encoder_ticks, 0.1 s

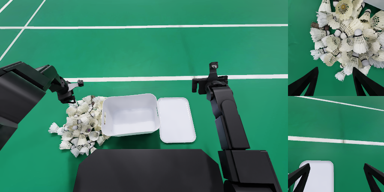R joints -5 9 0 -90 1 0 39, 599 -277 369, 82 -11 -56, -1 -98 17, 99. L joints 52 -24 -49 4 -25 -56 3, 582 433 224, 5 -4 -100, -90 -43 -2, 62. Torso joints 271. Base. Camera 219 24 870, 50 0 -86, 0 -100 0
1992,2153,2045,1025,2057,2053,2494,99,2642,1777,1491,2088,1759,1411,2081,62,271,0,0,2048

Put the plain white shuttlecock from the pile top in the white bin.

1992,2153,2045,1014,2056,2053,2505,99,2642,1773,1491,2093,1753,1404,2085,63,274,0,0,2048
